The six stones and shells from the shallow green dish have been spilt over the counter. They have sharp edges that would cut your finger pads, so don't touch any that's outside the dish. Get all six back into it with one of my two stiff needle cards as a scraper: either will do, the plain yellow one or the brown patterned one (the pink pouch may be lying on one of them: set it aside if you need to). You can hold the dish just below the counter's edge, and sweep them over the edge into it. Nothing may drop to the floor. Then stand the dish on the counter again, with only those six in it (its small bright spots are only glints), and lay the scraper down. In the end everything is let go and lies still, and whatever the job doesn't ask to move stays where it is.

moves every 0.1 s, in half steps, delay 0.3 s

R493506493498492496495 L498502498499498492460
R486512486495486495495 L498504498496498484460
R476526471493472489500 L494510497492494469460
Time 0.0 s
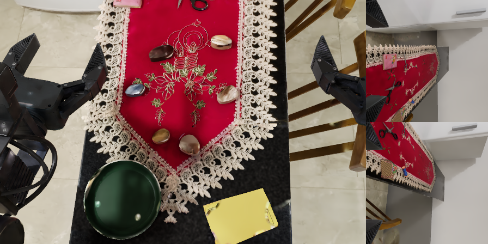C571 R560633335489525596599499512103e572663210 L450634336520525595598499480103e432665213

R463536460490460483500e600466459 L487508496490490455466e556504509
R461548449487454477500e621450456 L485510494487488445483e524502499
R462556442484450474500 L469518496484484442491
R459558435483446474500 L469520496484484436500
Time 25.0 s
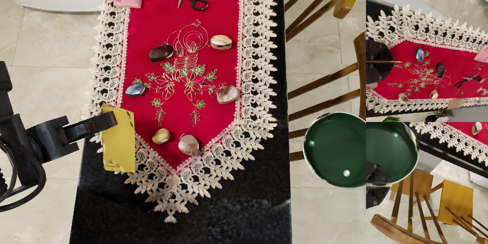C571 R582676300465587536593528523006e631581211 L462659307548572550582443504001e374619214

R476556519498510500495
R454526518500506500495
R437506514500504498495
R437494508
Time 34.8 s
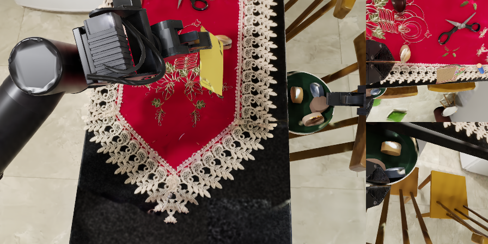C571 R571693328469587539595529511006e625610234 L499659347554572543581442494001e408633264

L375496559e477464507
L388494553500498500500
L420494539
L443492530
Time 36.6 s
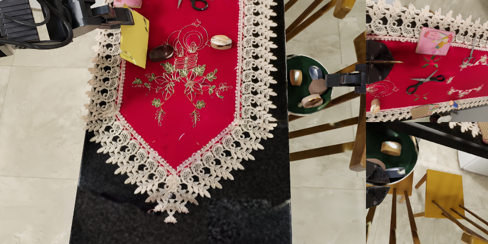C571 R572694342469587539595529511006e618614245 L472667364553573544582443495001e402626265

R503494542 L619500486
R501498522 L617500487e573530517
R499498508 L617500485e577528516
L619496486
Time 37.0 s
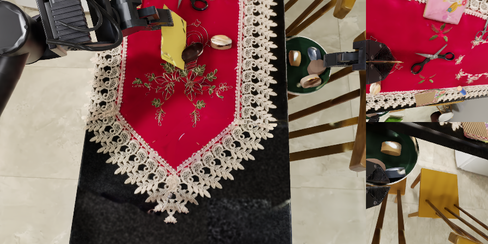C571 R573693353469587539595529511006e613615253 L492667363553572544582443495001e412630269

L616496489
L597498489
L580496492
L564498494
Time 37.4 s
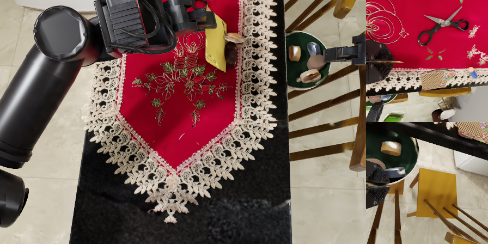C571 R573693354469587539595529511006e612615255 L514667361553572544582443494001e425634272

L562498494
L560498494
L558498494
L558498494e528482514
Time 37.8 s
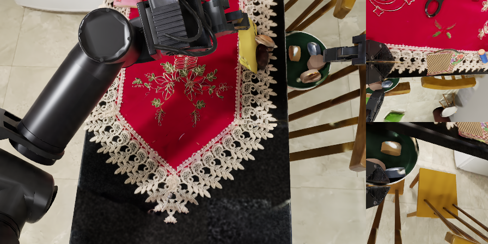C571 R573693354469587539595529511006e612615255 L527667359554572544582443494001e435634274

L558498494e526478517
L544494498
L538490497
L504476499
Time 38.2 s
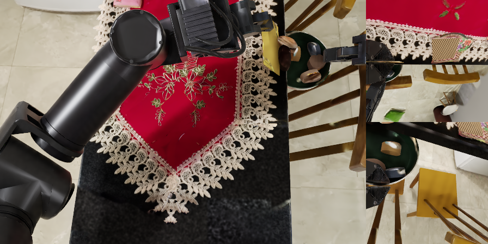C571 R573693354469587539595529511006e612615255 L538667359554572544582443494001e441633275

L476464501
L437460500500498498500e438490502
L417466495e416496493
L384484489502496500500
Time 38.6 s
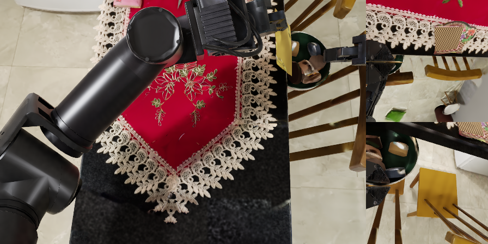C571 R573693354469587539595529511006e612615255 L540663358554573543582443494001e440631276

L374494478
L361504474500496498500
L361504472
L359504470500496498500
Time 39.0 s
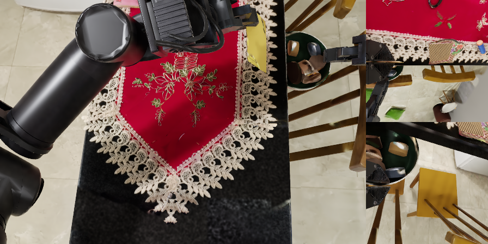C571 R573693354469587539595529511006e612615255 L521658354555571544581441494001e424631273

L361502472e406504430
L359502472500494498500e414496427
L363502469499494496500
L371506470
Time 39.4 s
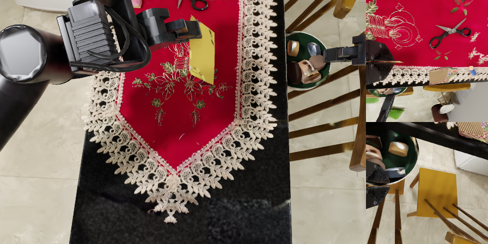C571 R573693354469587539595529511006e612615255 L494658348556570544580440495001e404631261

L382506475
L415504483
L440504488500496500500
L475502493
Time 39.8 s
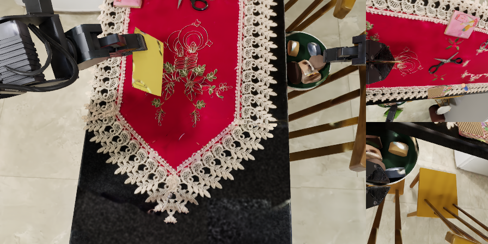C571 R573693354469587539595529511006e612615255 L470657343557569545578438497001e389628249

L490502497
hold
hold
R515500494 L502500484
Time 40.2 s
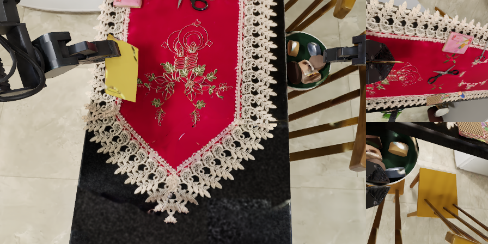C571 R573693354469587539595529511006e612615255 L463658341556569546579438498001e383625243

R529500488 L504500465499500496500
R557502476 L505506427499500492500
R570502467 L503512399499500490500
R558490452499496496495 L503524369496502488500
R533476443499492496495 L500530373495500491500
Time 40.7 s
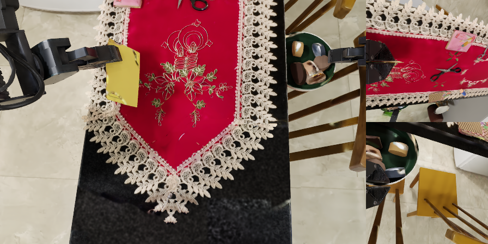C571 R577692352468586539595530512006e615613252 L464656335558566547576435498001e380621237

R509482462498494500495 L500534395491502495500e481478414
R501466447500490500495 L508532376493502491500e513542379
R493444418500484500495 L512528357494500485500
R497428402500480498495 L506526358494498483500
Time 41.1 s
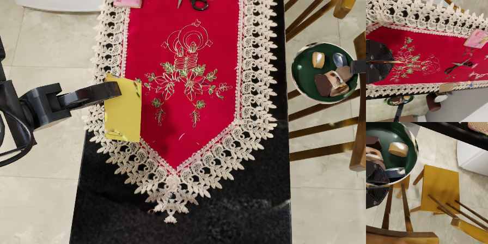C571 R586689344468587538595529514006e621608243 L464657316563562547571430497001e374616216

R497428400500480498495 L502520375494496485500
R480444408500480498495 L497526418496496484500
R467462418499482496495 L497538448498496482500
R433484422498478498495 L493548479498496484500
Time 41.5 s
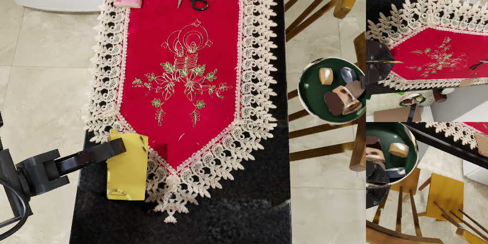C571 R583675326463586534592529526006e627601233 L467660290570556545564423497001e380625193

R414496425500476498495 L493552493496496484500
R397502421498474500495 L494540499497498490500
R394506417498472500495 L496528501
R395506419498472498495 L500512502
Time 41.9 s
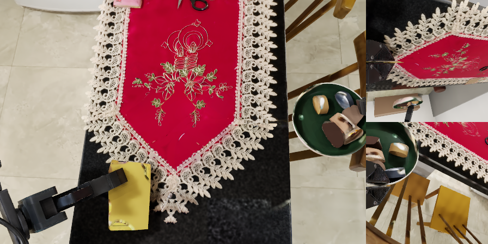C571 R571669311459586529587528540006e630595225 L466668283575548545555416498001e388629179

R392506417498472500495 L500506500
R395504421500474500495
R401504424500476500495e488544530
R422508440498480500495e486546530
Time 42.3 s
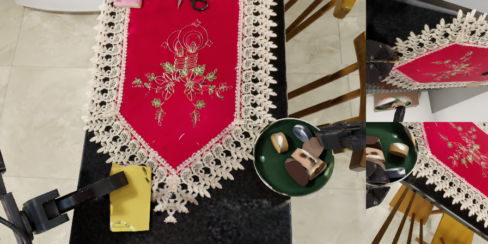C571 R550669296454587520578528555006e630597227 L466671283576547545553415499001e390630179

R439514453498484500495
R466528472498492500495
R477538477
R492538487
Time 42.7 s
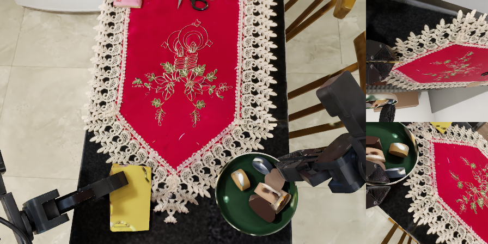C571 R534670285453587515571527565006e628603231 L466672283576547545553415499001e390630179

R496528488
R499516492
R499508494
R499506496
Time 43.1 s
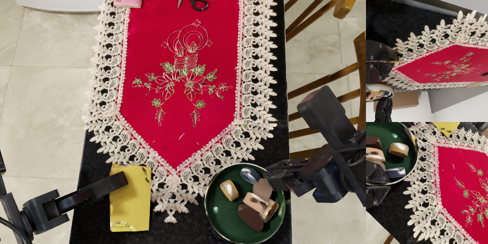C571 R531676283452587513569529566006e627606232 L466672283576547545553415499001e390630179

R501504496
R501504496
R501504496
R502504498
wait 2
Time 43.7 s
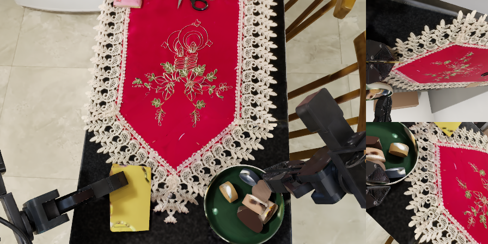C571 R531677282452587513569529566006e627606232 L466672283576547545553415499001e390630179

hold
R500500498500500500517 L500500500500500498516
R500500498500500500517 L500500500500500498516
R502502500500500498515 L500500500500500500513
R502502500500500498506 L500500500500500500505
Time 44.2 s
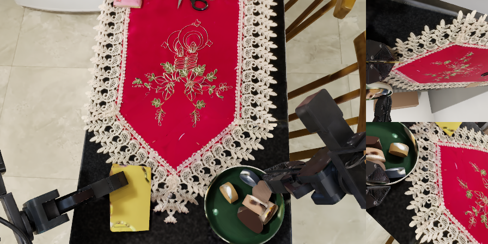C571 R531677282452587513569529566007e627606232 L466672283576547545553415499003e390630179

hold
hold
hold
hold
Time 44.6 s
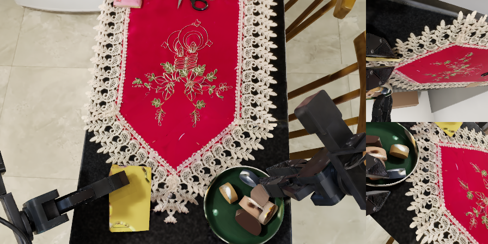C571 R531677282452587513569529566022e627607232 L466672283576547545553415499016e390631179

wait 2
R506488499 L489500493
R514476496 L476500485
R528448496 L454502476
R537428491 L442502469
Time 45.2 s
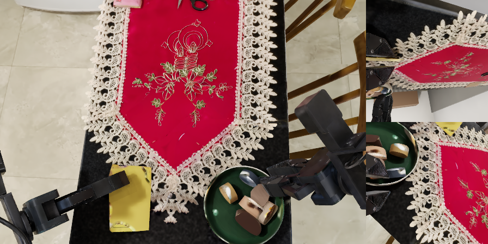C571 R532676282452587512570529566022e627605231 L466671283576546545552415498016e390630177

R546420496 L439488468
R546420494 L442474469
R534440498 L448450474
R524458501 L454434476
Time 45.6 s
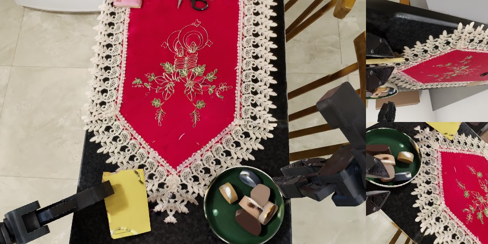C571 R538664279452587511569530566022e630598227 L456670277577546545552415498016e391625172

R510480499 L467448482
R504492501 L476468487
L487484494
L494496499
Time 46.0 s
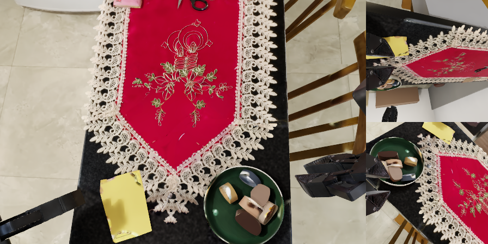C571 R543655279452587513570529566022e631591222 L448659272576546545552415499016e391619168

hold
hold
hold
hold
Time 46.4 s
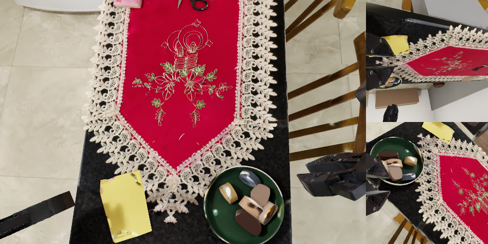C571 R543655279452587513570529566022e631590222 L447657272576546546552415499016e390617167

hold
hold
hold
hold
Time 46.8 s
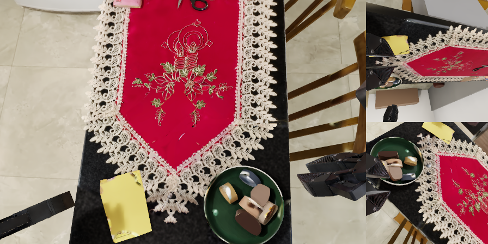C571 R543655279452587513570528566022e631590222 L447657272576546545553415499016e390617167

hold
hold
hold
hold
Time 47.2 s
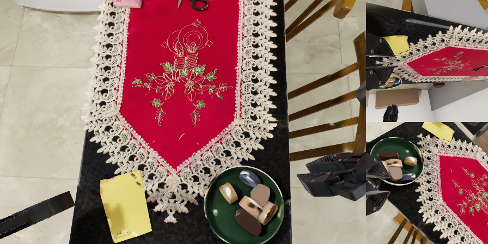C571 R543655279452587513570528566022e631590222 L447657272576547545553415499016e390616167

done
